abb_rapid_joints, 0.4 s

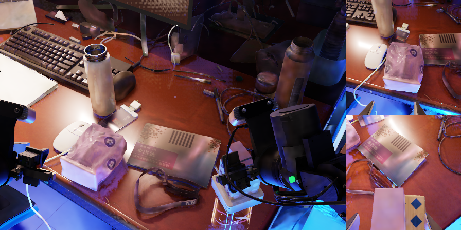R joints 30 70 61 -30 2 1, 326 -127 206, 68 37 -64, 46 -89 -2, 61. L joints -10 49 45 -24 4 3, 305 234 221, 84 -22 -49, -26 -97 0, 37. Camera -129 -36 719, 74 5 -68, 7 -100 0
T_ROB_R: MoveAbsJ [30.4,69.5,60.8,-29.8,1.9,1.1], vmax, fine, tool0;
T_ROB_R: g_MoveTo 60.9;
T_ROB_L: MoveAbsJ [-10.3,48.6,44.9,-23.6,3.6,2.6], vmax, fine, tool0;
T_ROB_L: g_MoveTo 37.4;

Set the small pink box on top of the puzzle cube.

T_ROB_R: MoveAbsJ [31.5,58.5,63.9,-43.6,3.5,1.6], vmax, fine, tool0;
T_ROB_R: g_MoveTo 62.0;
T_ROB_L: g_MoveTo 35.8;
